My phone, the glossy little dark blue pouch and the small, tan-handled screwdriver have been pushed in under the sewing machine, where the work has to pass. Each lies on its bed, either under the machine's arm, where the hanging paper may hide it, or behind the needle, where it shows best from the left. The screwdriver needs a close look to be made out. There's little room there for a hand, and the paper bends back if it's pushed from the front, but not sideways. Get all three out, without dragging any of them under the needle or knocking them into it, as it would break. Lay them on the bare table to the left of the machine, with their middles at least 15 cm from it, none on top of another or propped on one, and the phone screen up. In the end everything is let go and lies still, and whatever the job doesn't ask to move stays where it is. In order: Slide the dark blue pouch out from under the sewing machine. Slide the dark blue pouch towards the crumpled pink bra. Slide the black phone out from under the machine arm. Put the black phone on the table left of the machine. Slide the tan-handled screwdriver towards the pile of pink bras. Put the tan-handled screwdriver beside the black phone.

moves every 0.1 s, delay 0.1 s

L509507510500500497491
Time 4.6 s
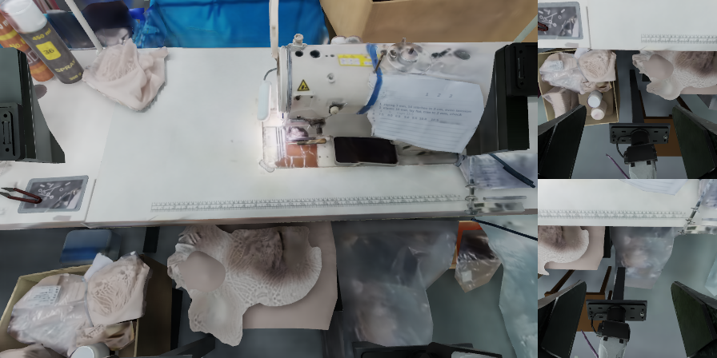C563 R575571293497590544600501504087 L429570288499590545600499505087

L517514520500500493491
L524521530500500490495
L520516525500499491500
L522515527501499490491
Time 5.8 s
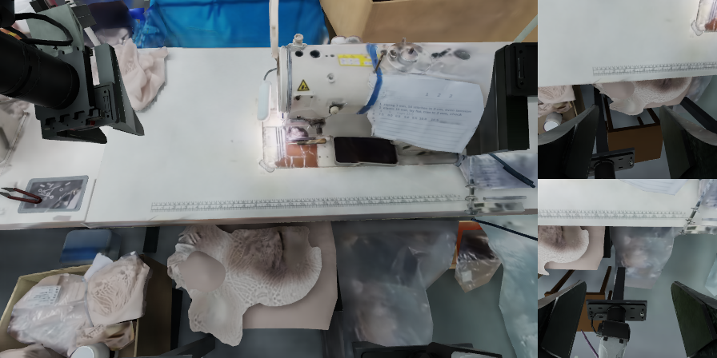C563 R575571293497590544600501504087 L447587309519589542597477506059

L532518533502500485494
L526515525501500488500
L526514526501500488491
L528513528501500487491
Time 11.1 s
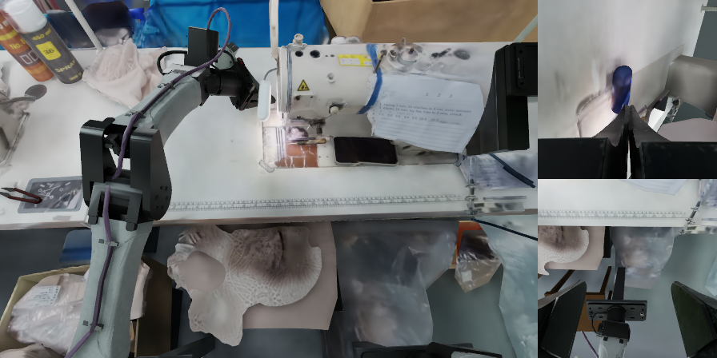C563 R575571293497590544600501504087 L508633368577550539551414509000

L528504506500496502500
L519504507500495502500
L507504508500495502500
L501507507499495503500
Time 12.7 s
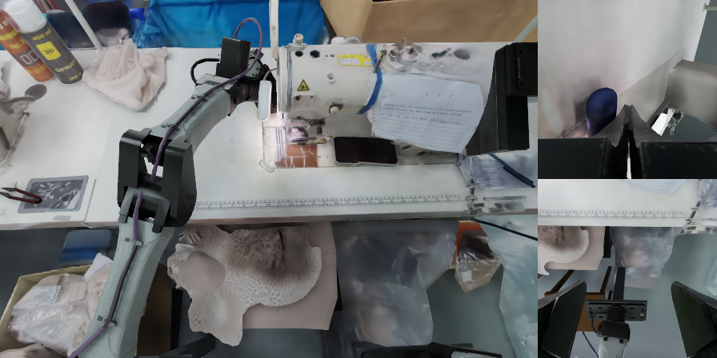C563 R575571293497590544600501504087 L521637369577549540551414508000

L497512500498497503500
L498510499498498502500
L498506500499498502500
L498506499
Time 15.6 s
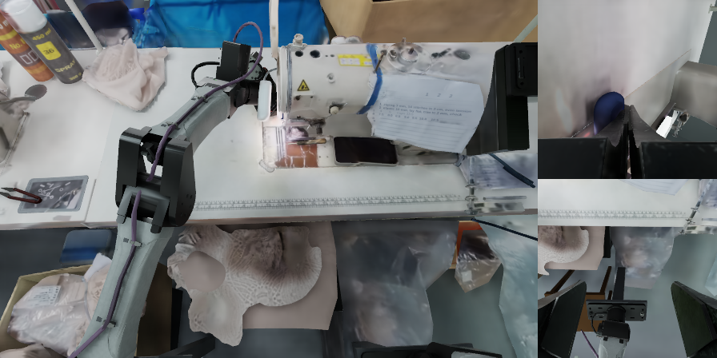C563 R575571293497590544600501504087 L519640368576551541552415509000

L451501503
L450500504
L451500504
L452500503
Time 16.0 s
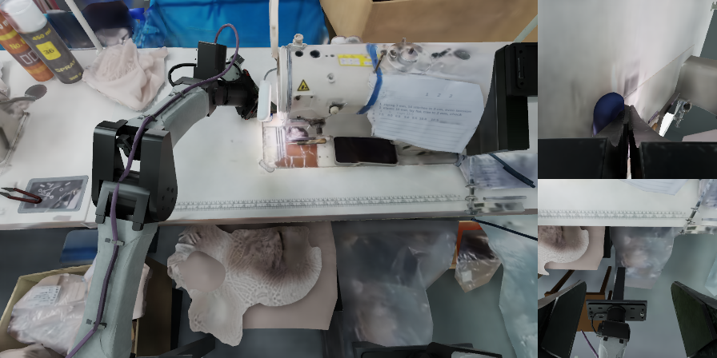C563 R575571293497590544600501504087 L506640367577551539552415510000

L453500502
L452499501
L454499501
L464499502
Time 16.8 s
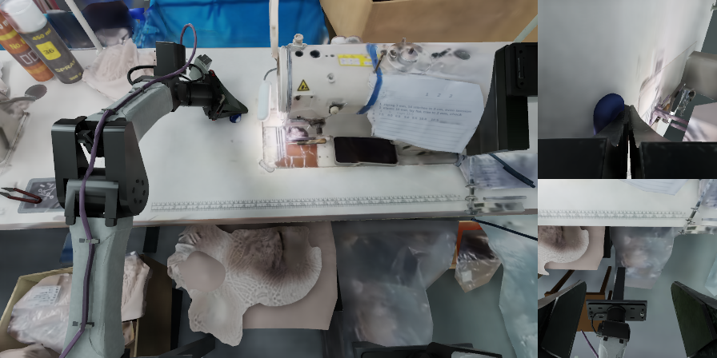C563 R575571293497590544600501504087 L487640367577550539551414509000

L485472505502497501500
L488472506502497501500
L490473508504497501500
L493473511507498500500
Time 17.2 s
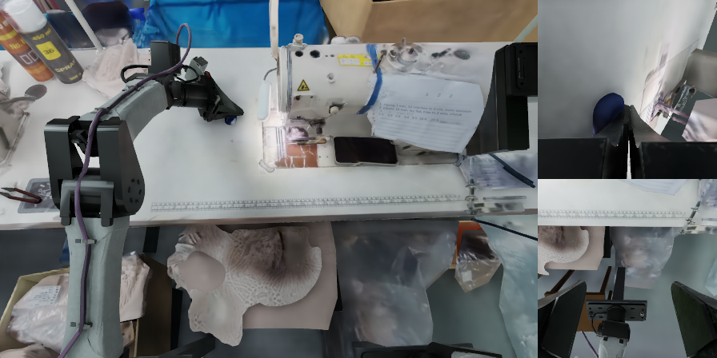C563 R575571293497590544600501504087 L485640365577553537552415514000

L494473512508498500500
L494473513508498499500
L494473513508498499500
L494474513508498499500
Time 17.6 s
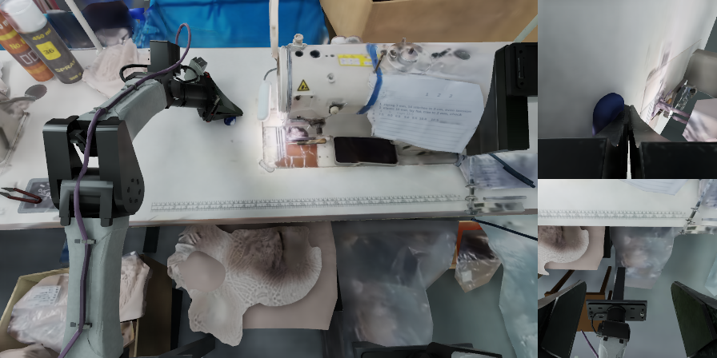C563 R575571293497590544600501504087 L484640365576554536552416515000

L495475512508498499500
L499476511507499499500
L504478509507500498500
L506483506506501498500
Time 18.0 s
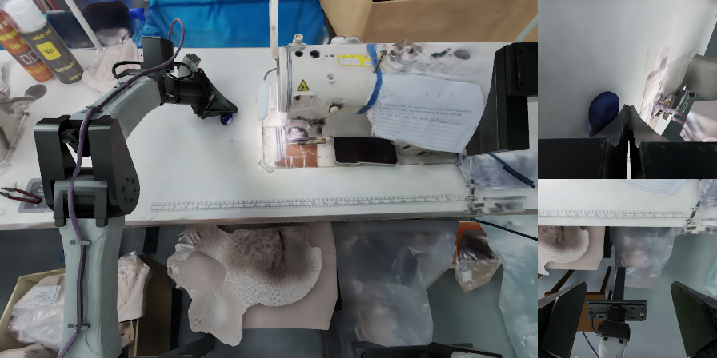C563 R575571293497590544600501504087 L481638367574554540553417515000

L507489503504502498500
L506495501502502498500
L504500500
L504501499
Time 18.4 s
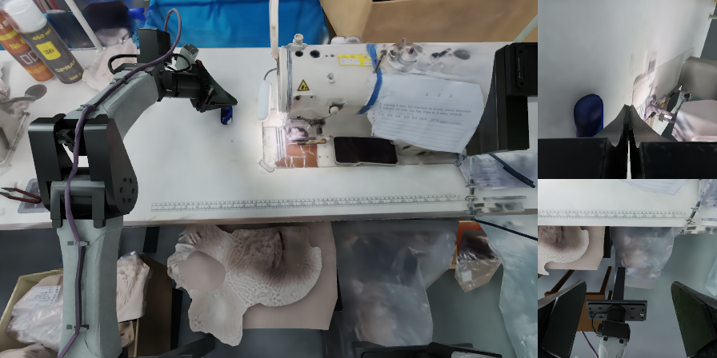C563 R575571293497590544600501504087 L481634368574552542553416511000

L503502498
L503504498
L502505498
L502505499
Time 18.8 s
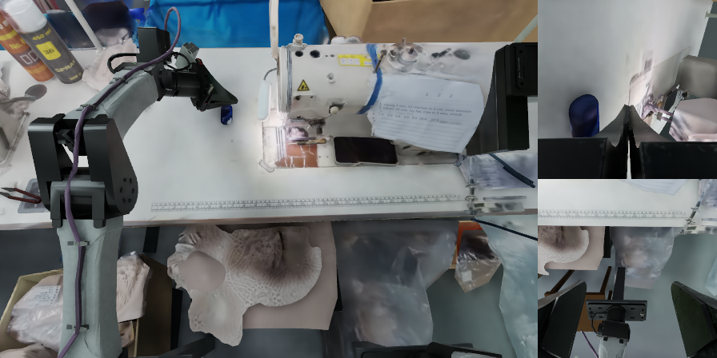C563 R575571293497590544600501504087 L481633368575551542552415510000

L501506499
L501506499
L501508498
L501508498
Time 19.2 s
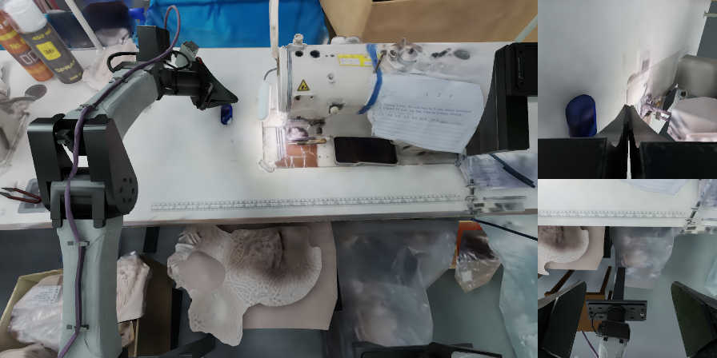C563 R575571293497590544600501504087 L482632369575550542552415509000

L501508498
L497505496502498507500
L494503495506496513500
L490500494509494520500
L487484498515493524500
L484470504520494526500
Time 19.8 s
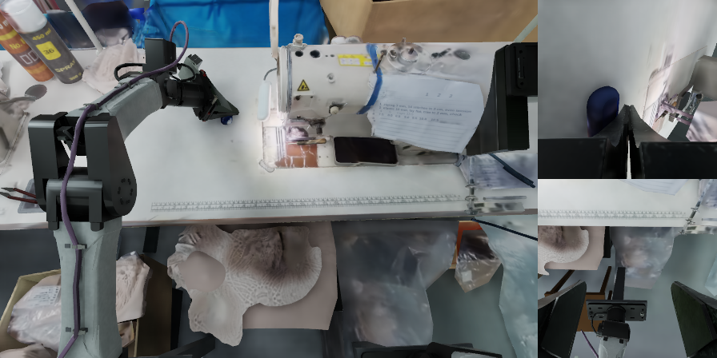C563 R575571293497590544600501504087 L482639364570558542559420513000

L481467507522494527500
L480473506521493528514
L479483503519492528506
L480489501518492528507
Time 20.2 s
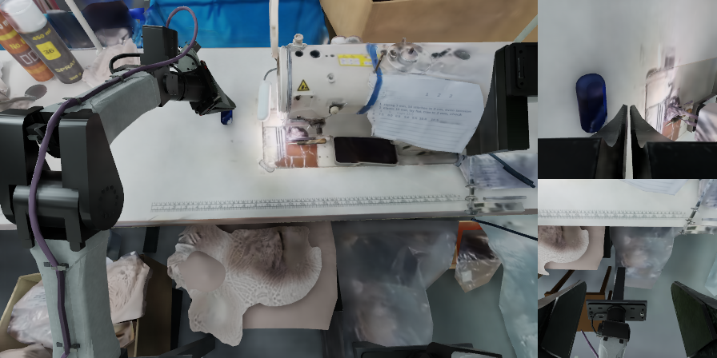C563 R575571293497590544600501504087 L480633363555564554574433503006

L481489502518492528500
L482487504519492528511
L482484505520491528508
L483483505521491529518
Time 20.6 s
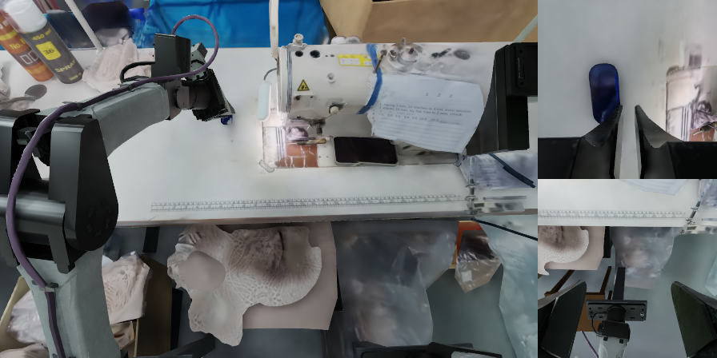C563 R575571293497590544600501504087 L479635360538568562588452500014

L483484504521491529513
L484485505520491527522
L482488504518490525515
L480489504516490522510
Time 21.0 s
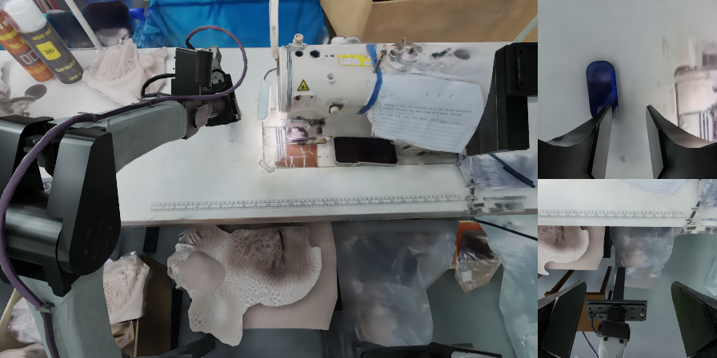C563 R575571293497590544600501504087 L481636359522564573596472496038

L478491502514490522516
L479492500513490522515
L479494498512490521509
L479494497509491517500
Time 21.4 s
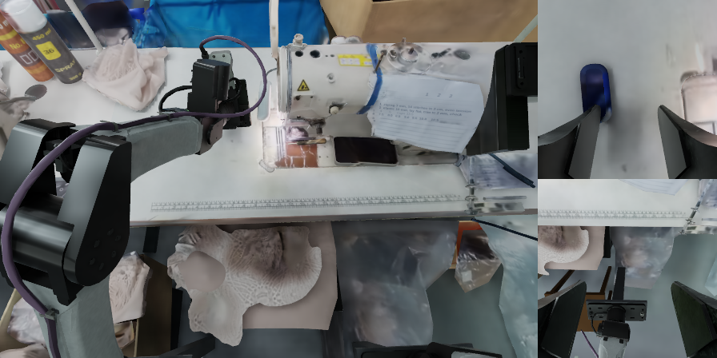C563 R575571293497590544600501504087 L481636360510557581599488497058

L479493498506492512500
L479492498504493509500
L480492498503493507500
L482493498503494506500
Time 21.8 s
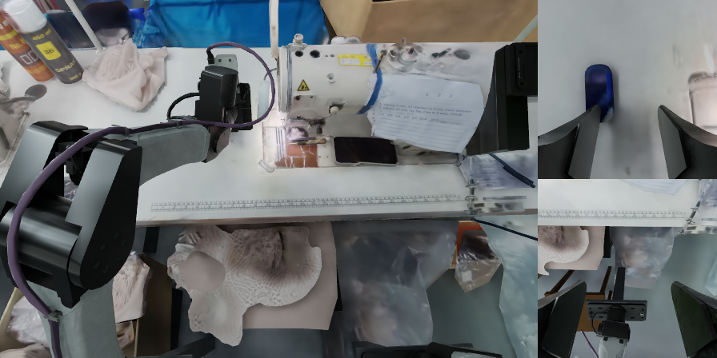C563 R575571293497590544600501504087 L480636359503554584600496499058

L484492498503495505500
L486492498502496504500
L491492499502497503500
L495492501502498501500
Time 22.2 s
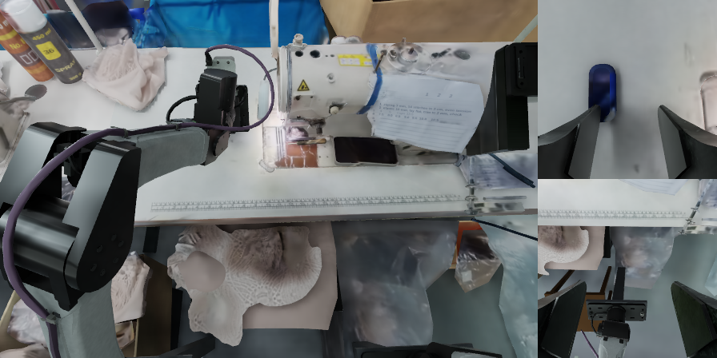C563 R575571293497590544600501504087 L477636359499553585600500502058

L498494501
L500495502
L501496501
L501498501
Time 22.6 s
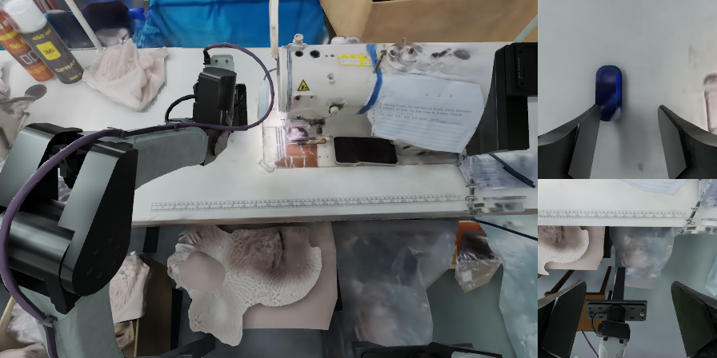C563 R575571293497590544600501504087 L476635359497553585600501503058

hold
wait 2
L490498502
L482497504500499500500
L479497504
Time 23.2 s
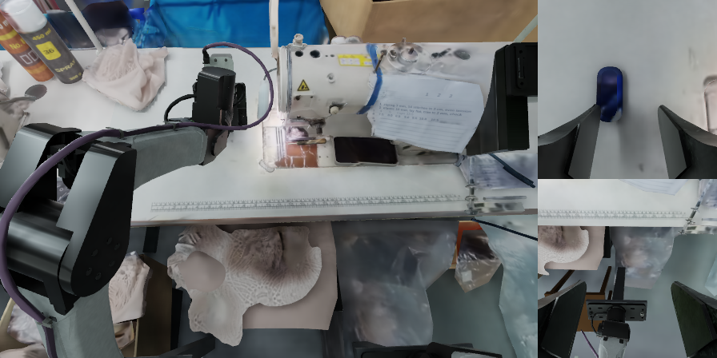C563 R575571293497590544600501504087 L475635359496552585600501504058

L486502507
L496507508
L504511508500503499500
L506513510500503499500
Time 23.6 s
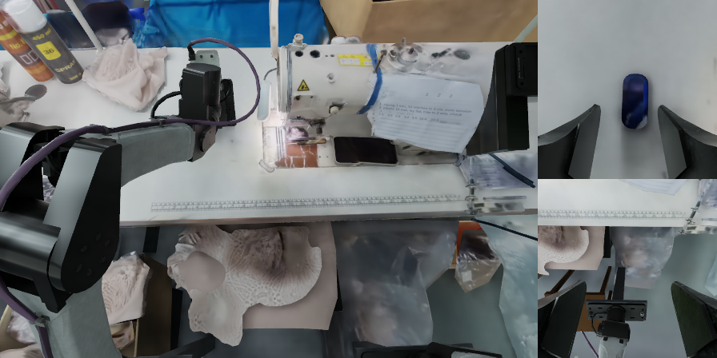C563 R575571293497590544600501504087 L469634360493551586600501507058

L505516511
L504520511
L504523512498502500500
L503527512497502500500
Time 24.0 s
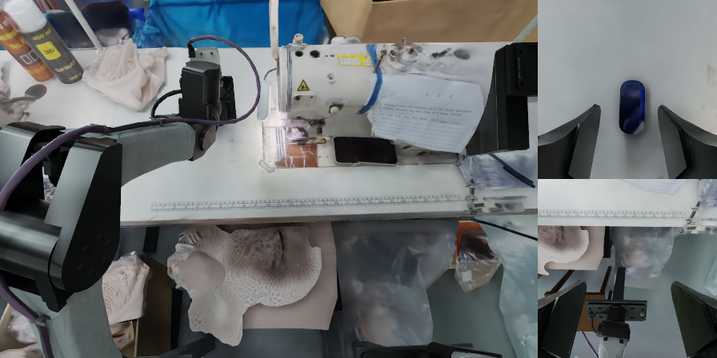C563 R575571293497590544600501504087 L470632362494549587600500507058

L503527510496502500500
L502525508497502500500
L502522506497502500500
L503521505497502500500
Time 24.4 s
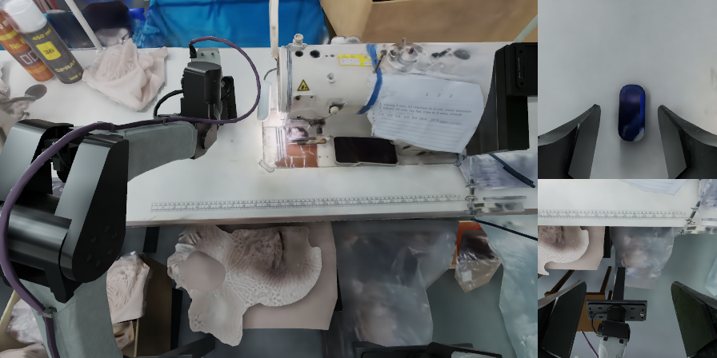C563 R575571293497590544600501504087 L469634364494549587600500507058

L503522505497502500500
L503522505496503500500
L503521503496502500500
L501515501497502500500
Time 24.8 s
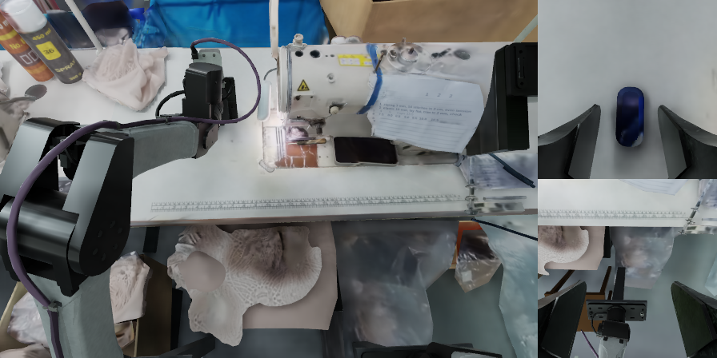C563 R575571293497590544600501504087 L470637365495550586600500506058

L501507500
hold
hold
L500502499
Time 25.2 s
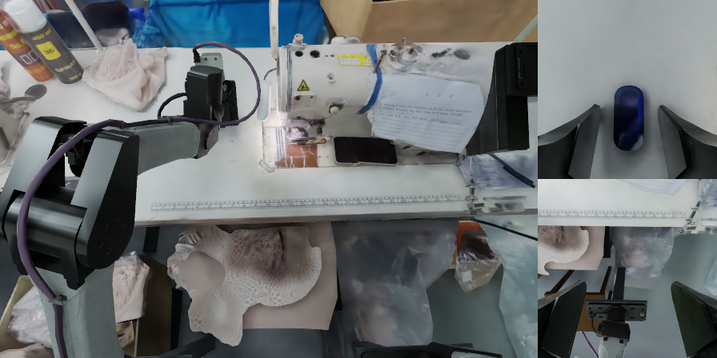C563 R575571293497590544600501504087 L470639365496551586600500504058

L499503498
L499503498
L499502498
L499503498
L499503498
L499502499
L499502498
L500503498
L500504498
L500504499499499501460
L500504499499499501460
L500503499500500500460
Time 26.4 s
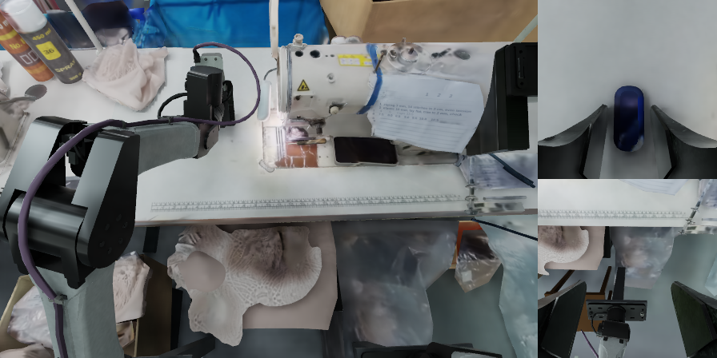C563 R575571293497590544600501504087 L470639365496551586600500504033

L500503498499500500477
L501503498499500500478
L500503498499500500478
L495489496
L490475493
L475474494
L461474495
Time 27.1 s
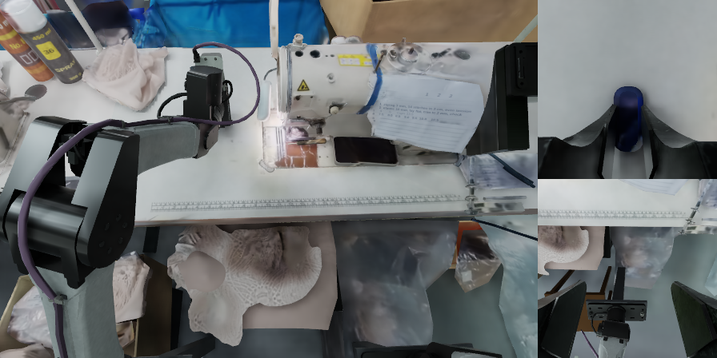C563 R575571293497590544600501504087 L470639365497552585600500504023

L456474496
L463479497
L477482497503502500490
L487485498504503500490
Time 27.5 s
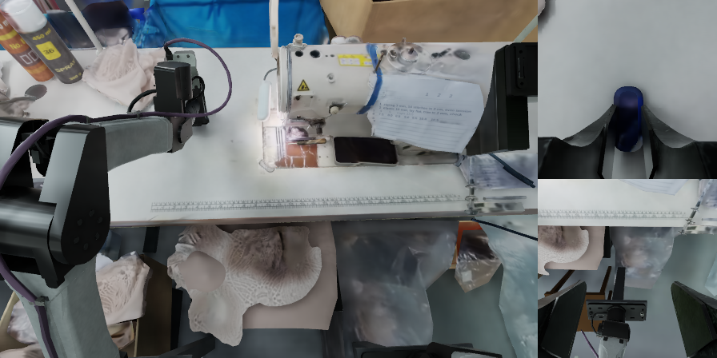C563 R575571293497590544600501504087 L455639365493554584600500508023

L490488498504503500490
L488489498503502500490
L487490497
L489491497
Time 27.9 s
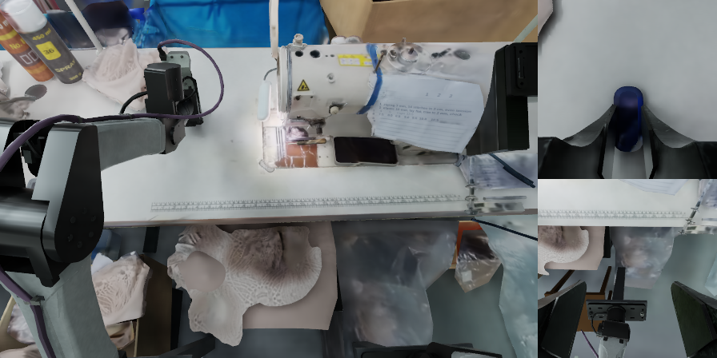C563 R575571293497590544600501504087 L453639365496553585600500505023

L493494497
L497497496
L498500496
L498501496
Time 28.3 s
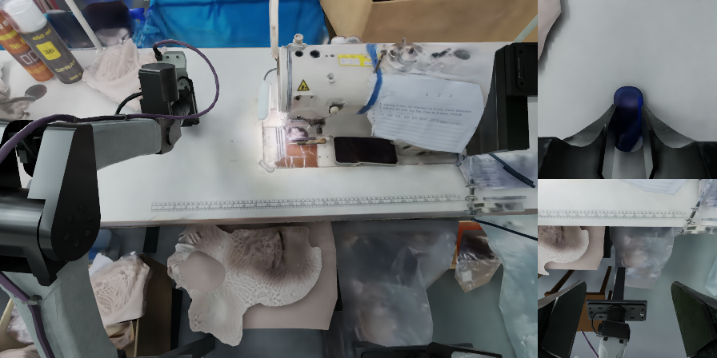C563 R575571293497590544600501504087 L451639366496552585600500505023

L498501496
L498501496
L498501496
L498501496
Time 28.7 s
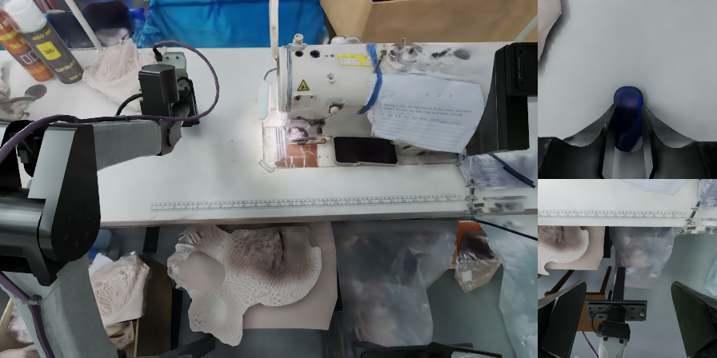C563 R575571293497590544600501504087 L451639366496551586600500505023

L498501496
L498501496
L498501496
L498501496
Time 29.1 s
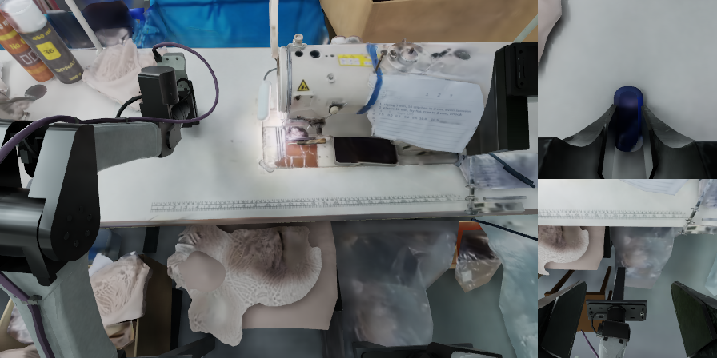C563 R575571293497590544600501504087 L451639366496550586600500504023

L498501496
L498501496
L498501497
L499501497
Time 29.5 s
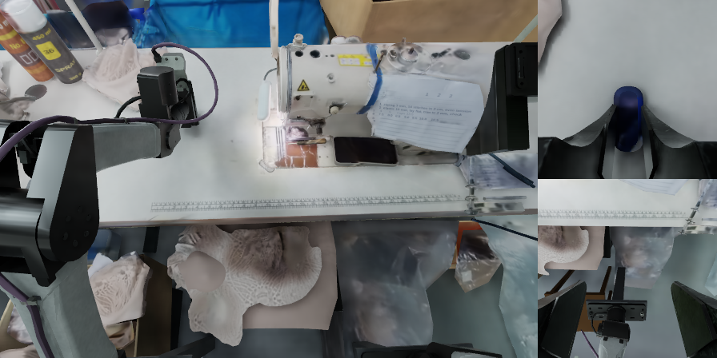C563 R575571293497590544600501504087 L451639365497550586600499504023

L499501497
L499501498
L500501498
hold
hold
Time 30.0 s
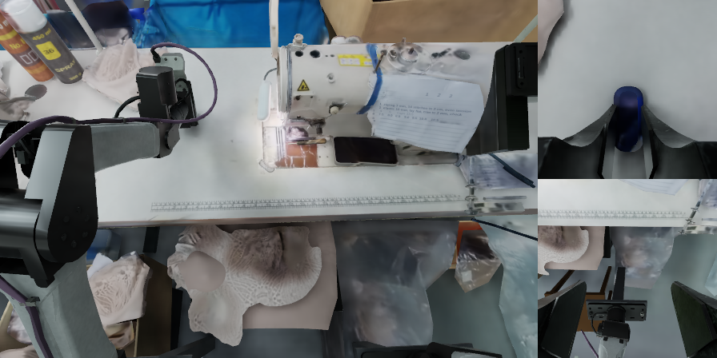C563 R575571293497590544600501504087 L450639365496551586600500504023

hold
L501500500500500500522
L501499500500500500522
L501499501500500500520
L501501501
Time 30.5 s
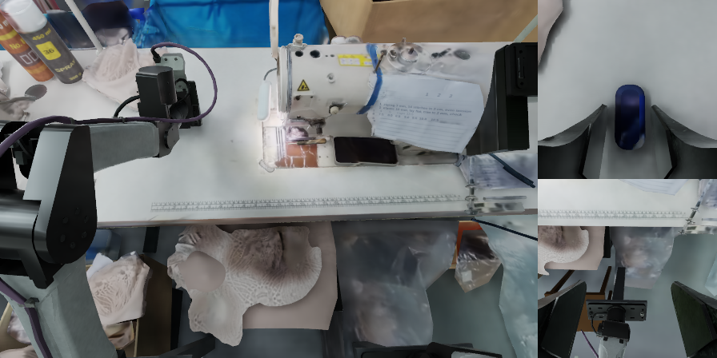C563 R575571293497590544600501504087 L450639365497552585600500504044

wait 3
L501489498
L501477494
L501466491
L502456491
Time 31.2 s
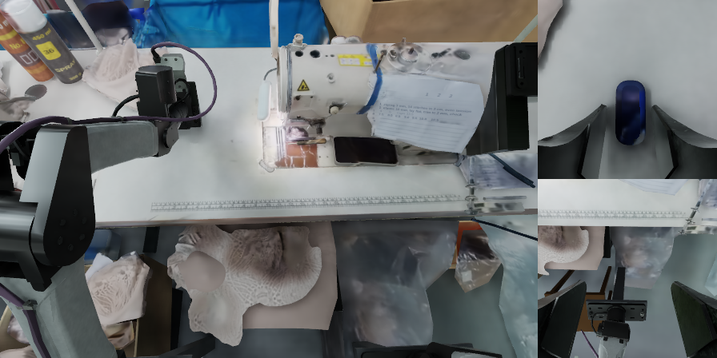C563 R575571293497590544600501504087 L450639363496555584600500504044

L502456499506500500500
L502460506509500499500
L501469509509500499500
L502474510509500499500
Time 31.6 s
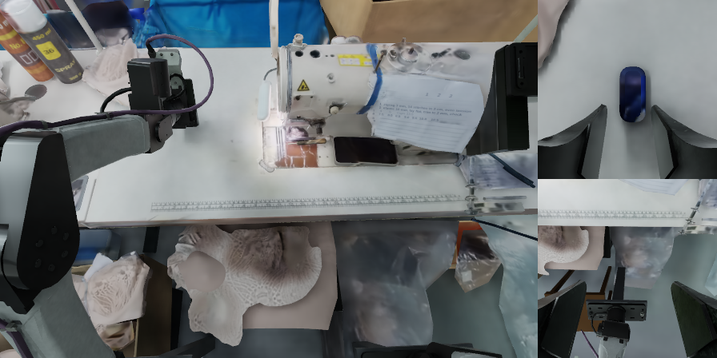C563 R575571293497590544600501504087 L450634359496558581600501504044

L503473511510500499500
L503472512510500499500
L502472512510500499500
L501474512510500499500
